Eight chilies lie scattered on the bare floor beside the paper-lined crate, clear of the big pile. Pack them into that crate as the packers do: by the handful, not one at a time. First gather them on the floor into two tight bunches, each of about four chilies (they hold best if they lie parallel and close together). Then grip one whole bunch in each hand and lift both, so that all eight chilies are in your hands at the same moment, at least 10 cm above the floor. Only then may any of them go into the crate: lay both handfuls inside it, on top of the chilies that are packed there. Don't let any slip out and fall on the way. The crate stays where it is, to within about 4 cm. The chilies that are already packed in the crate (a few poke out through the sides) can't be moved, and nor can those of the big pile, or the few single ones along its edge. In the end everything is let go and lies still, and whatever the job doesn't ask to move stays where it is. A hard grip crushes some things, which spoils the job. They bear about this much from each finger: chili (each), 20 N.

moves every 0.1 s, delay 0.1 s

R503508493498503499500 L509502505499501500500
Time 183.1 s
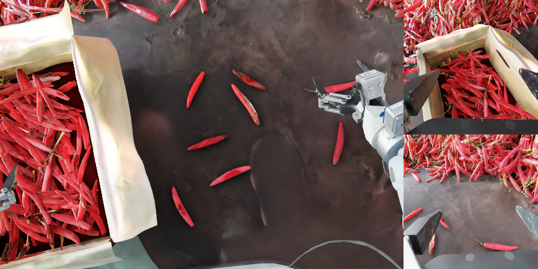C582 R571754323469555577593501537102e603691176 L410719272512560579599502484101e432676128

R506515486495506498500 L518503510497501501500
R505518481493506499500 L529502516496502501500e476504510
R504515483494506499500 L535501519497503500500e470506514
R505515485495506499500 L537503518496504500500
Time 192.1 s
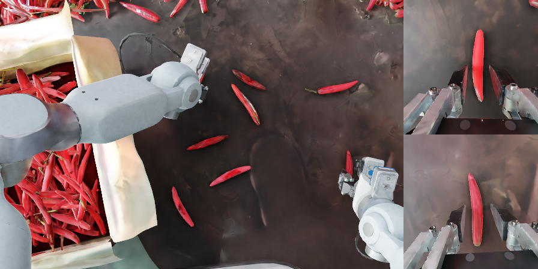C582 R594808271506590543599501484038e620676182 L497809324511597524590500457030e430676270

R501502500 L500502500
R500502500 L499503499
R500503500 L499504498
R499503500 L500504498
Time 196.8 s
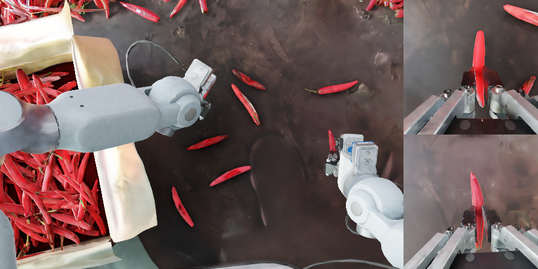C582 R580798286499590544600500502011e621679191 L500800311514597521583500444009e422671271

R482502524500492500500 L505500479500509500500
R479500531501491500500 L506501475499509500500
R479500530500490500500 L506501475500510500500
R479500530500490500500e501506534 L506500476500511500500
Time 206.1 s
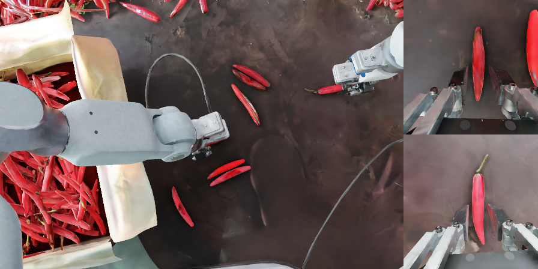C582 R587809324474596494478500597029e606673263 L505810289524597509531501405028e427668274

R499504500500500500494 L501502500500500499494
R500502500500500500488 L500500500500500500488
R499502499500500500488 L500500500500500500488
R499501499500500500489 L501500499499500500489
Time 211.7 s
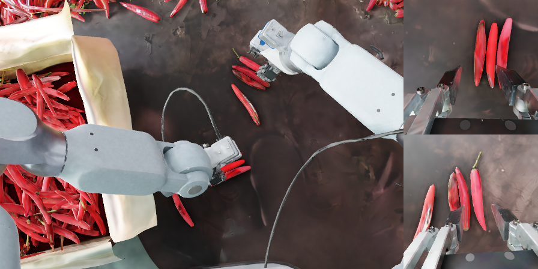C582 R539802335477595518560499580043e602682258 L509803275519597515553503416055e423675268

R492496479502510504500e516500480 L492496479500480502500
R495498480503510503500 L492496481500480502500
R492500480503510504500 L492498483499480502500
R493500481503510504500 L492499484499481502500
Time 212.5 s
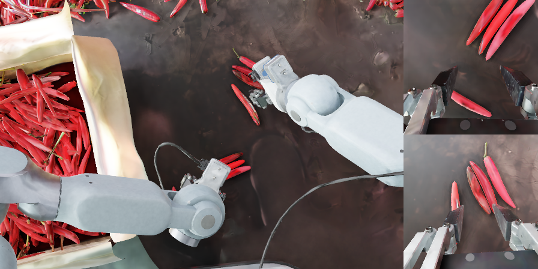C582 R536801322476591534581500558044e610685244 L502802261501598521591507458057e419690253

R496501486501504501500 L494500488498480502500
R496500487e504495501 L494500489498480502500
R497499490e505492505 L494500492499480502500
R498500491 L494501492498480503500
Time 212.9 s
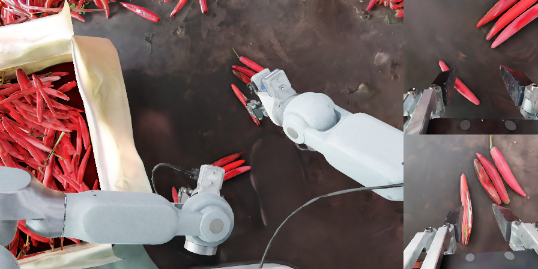C582 R535801317476590536583500555044e612685241 L500802256493598518599509486057e420696246

R497501491 L494501493498480503500
R498501491 L495500495499481502500
R499501493 L496501497499488501500
R499501494e503493507 L496501497499488501500
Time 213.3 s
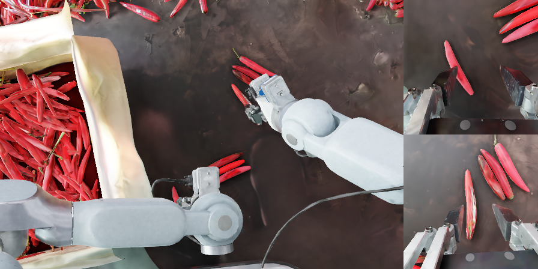C582 R534801314476590536583500556044e613683242 L499802253487598513599512509057e422700241

R499501495e503492508 L495501497498483502500
R500500496 L497501498498488501500
R499500496 L497501500499487501500
R499500496 L495501498498482502500e504500502
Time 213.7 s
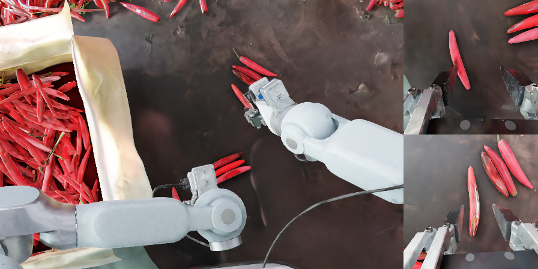C582 R533801313476590536583500555044e613682243 L498802252484598508595513528057e423701239

R499501495 L496501497498482502500e505499505
R499501495e502495506 L496500503499485502500
R500501497e502495506 L496500502499492501500
L498500502
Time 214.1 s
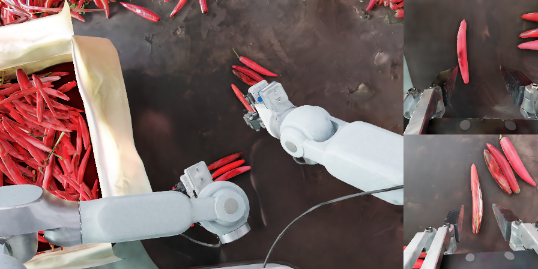C582 R533801311476590536583500555044e614681244 L497802251482598502587515547057e424702240

L498501501
L498501501
L498500501
L498500501
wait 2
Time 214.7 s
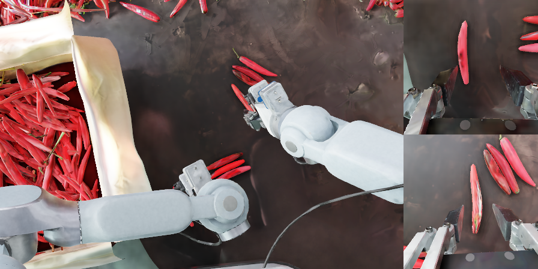C582 R533801311476590536583500555044e613681245 L497802251482598502587516547057e423702239

hold
R498507503500500500494 L492506499500499500494
R497514506500500500494 L485511497500499500494
R494518508500500501488 L480517494500498501488
R494520508500500501489 L481519494500498501488e490496500
R496516506500500500492 L487517495500499500488e495496504
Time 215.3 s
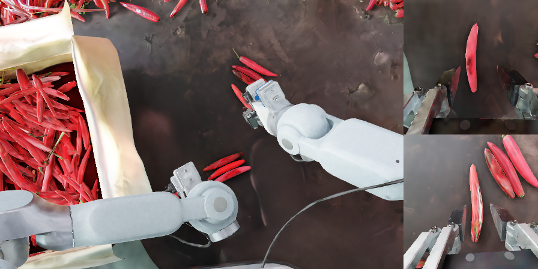C582 R531807314476590536583500556031e610684246 L491807249482598501586516549045e421702237

R497511504 L492513501501500500488
R498505503500500500488 L498507502501500500488
R498502501500500500494 L498504500500500501488
R498501500500500501488e499497506 L500502499500500500488e503497506
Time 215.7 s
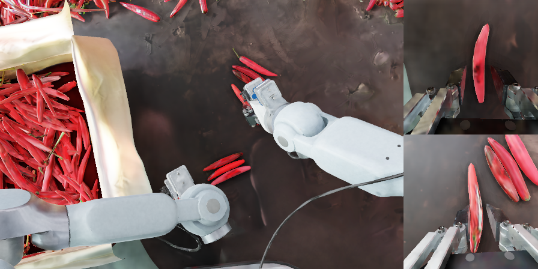C582 R531810315476590536583500555020e608685247 L489811249481598502586516549030e420701238

R498501500500500501489e499497506 L501501499500500500488e502497506
R500500500500500500489 L500500502500501500488
R500500500500500500494 L501499501500501500488
L500500500500500500490
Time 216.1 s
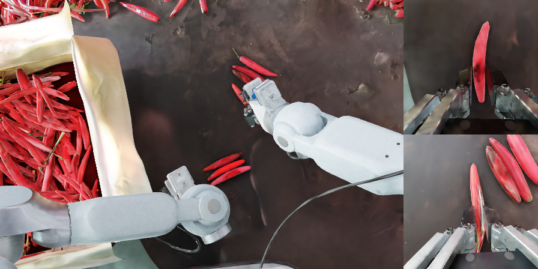C582 R531810315476590536583500556011e608685248 L489811249481598501586516549014e420700239

L500500500500500500494
R501493497 L505492501
R503486495 L510484502
R503487495500497500500 L516483503501506499500
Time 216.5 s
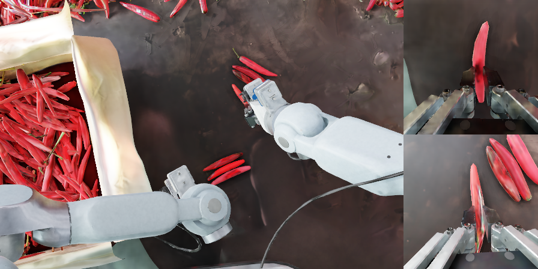C582 R532808314476590536583500556011e609683248 L490808249481598501586516549010e421700241

R500490497500494500500 L518486504501511499500
R500492497500491500500 L517488503501516499500e511491520
R501493497500489500500 L517488504501518498500e509488522
R502493498500489500500 L515490504501519498500
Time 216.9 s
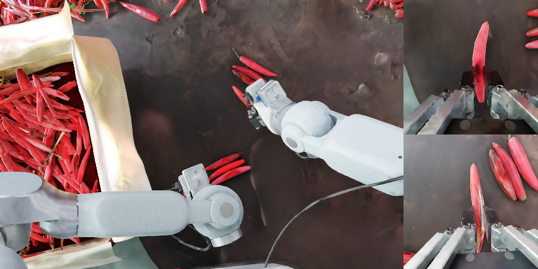C582 R532804313471590533576500565011e612679249 L497803251483598506594514531010e424697246

R503493499500489499500 L515491504501519498500
R502493500500489499500e504485512 L516493504502519498500
R502494501500489500500e503486513 L516495505502519498500
R502494503501489500500 L515497504501520498500
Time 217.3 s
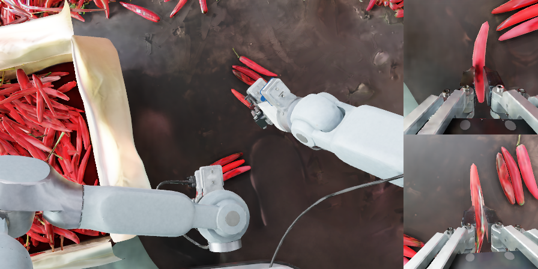C582 R532801312466590528565501576011e614675252 L502801253488599512599511505010e427694252

R505496504500489499500 L514498505501519498500
R503497504500491500500 L513498505500519498500
R504497506500492500500 L512498504500519498500
R504499504500496499500 L511499505501519498500
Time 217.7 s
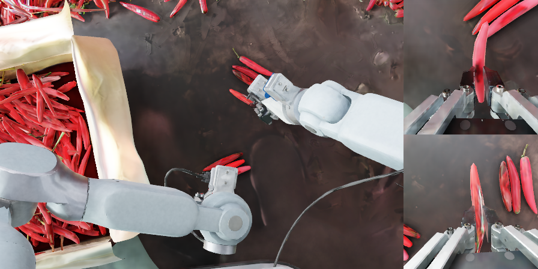C582 R532800313463590523553501585011e614671255 L508800255495599515597509478010e429691257

R503498507 L511499503501519498500
R501499505 L510499503500519499500e498498501
R501499505 L509499504500519499500e496500499
R500499504 L508500502499518498500
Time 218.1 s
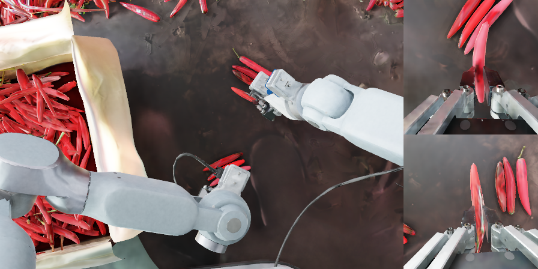C582 R534800315464590523553500585011e614671256 L512800257501599516588507452010e429688260

R499499504 L507501503499518498500
R498499504 L505500504500519498500e496494505
R498499504 L505500503500518499500e497495504
R498499503e498496506 L501500500499510500500
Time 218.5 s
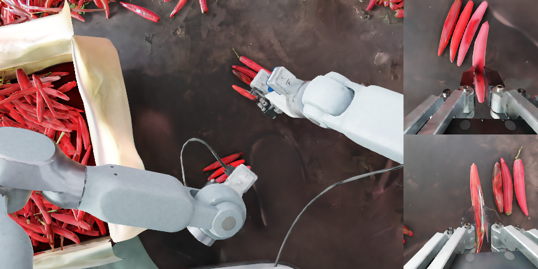C582 R534799316464590523553500585011e614670257 L515800258508599514572504431010e428686262

R498500503e498496506 L503499502500511499500
R499500503 L504500502500516498500
R499500502 L503500502499519499500
R499500502 L502500502499519499500
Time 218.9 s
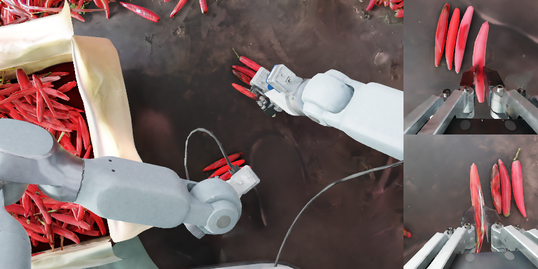C582 R534799317464590523553500585011e613670258 L517800258513599511557501418010e429682265

R498500501 L501500504500516499500
R498500502 L499501503500514500500e511480517
R498500501 L499501502500508500500e510485512
L498500504
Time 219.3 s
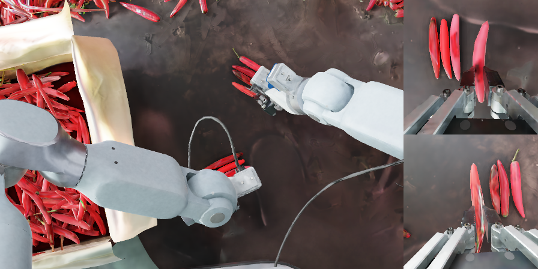C582 R534799318464590523553500585011e613670258 L518800259516598508540500408010e431676270

R498500500 L498501501
hold
hold
hold
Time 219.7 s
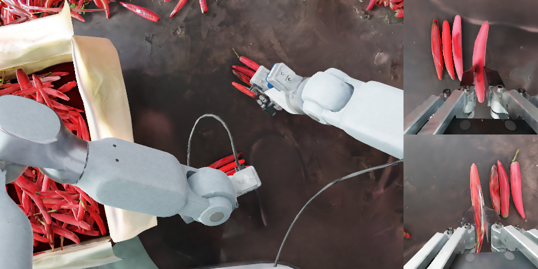C582 R534799318464590523553500585011e612670259 L517800259516598508540501408010e432675271

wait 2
R496507507 L503507505
R493513514 L505514511
R491519518 L506520513
R494523518 L505524512
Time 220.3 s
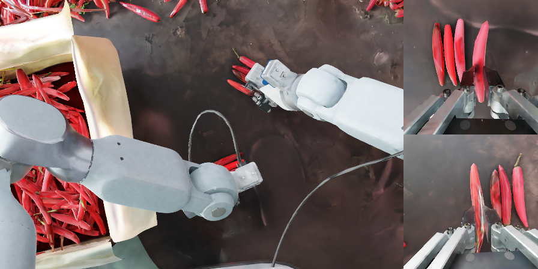C582 R530803322463590523553500585011e608673261 L519804263516598508540501408010e435676271

R497521511 L504520507
R500516505 L501515503
R502509501500500500509 L500508499499500501509
R501504500500500500509 L500504498499500501509
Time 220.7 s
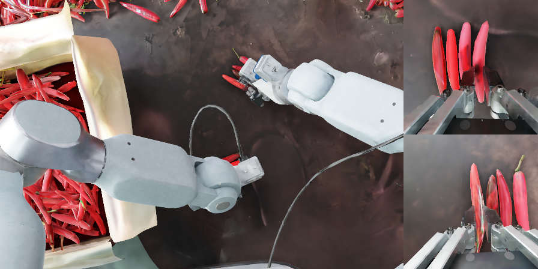C582 R528809325463590523553500585013e603676263 L520810265516598508540501408012e438678270

R505496497500500500507 L499494499500500500507
R506488495 L497486497
R513481499501500501540 L495480501501500498540
R515478503503500504540 L495478505501500495540
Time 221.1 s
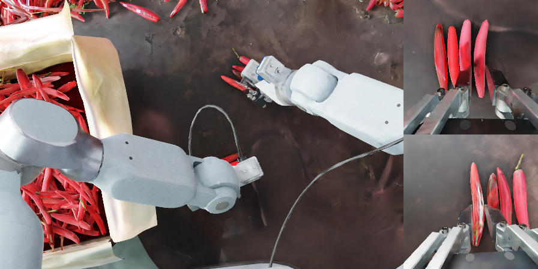C582 R530806324462590523552500585030e606675262 L519806265516598508540501408029e435676271

R513485506503500504540 L495485507501500495540
R510494506502500503540 L496493506501500496540
R506498506502500502540 L498497504501501497540
R510499506501501501527 L496499503501501498529
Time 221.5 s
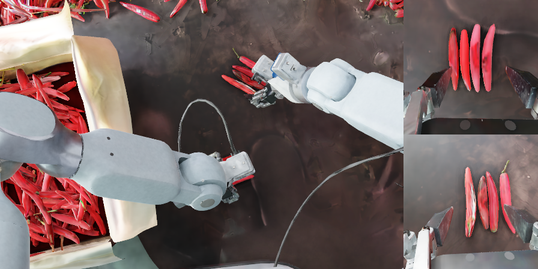C582 R533801327457587526552500585089e610672260 L517803268522597510540501408087e430673272

R509500504501501501512 L498498502501500498514
R507500505 L497499502500500499505
R507501504 L497499502
R507500505 L497500504
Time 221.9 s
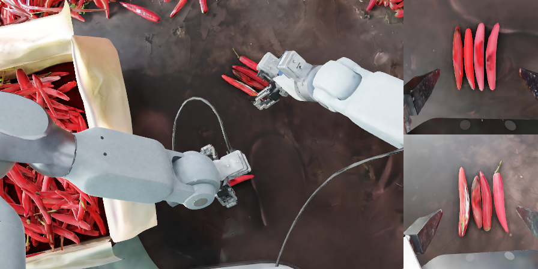C582 R536801328456586527553500585101e610672260 L516802269524596511540500408101e428672272

R505500504 L498500503
R503499503 L498500502
R502499502
R501499501
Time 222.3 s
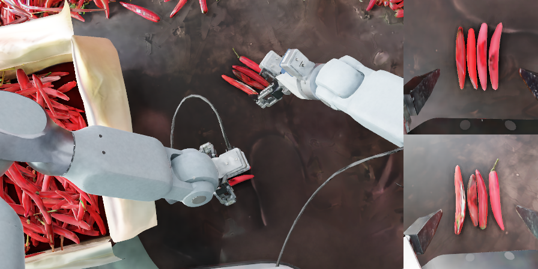C582 R537802329456586527553500585101e610672260 L515802270524597511540500408101e428672272

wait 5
R497507503500500500495 L503507500500500500495
R493514506500500500495 L505514501500500500495
R488519506499499500492 L506519501500500501490
R489520506499500500494 L505520502500499501490
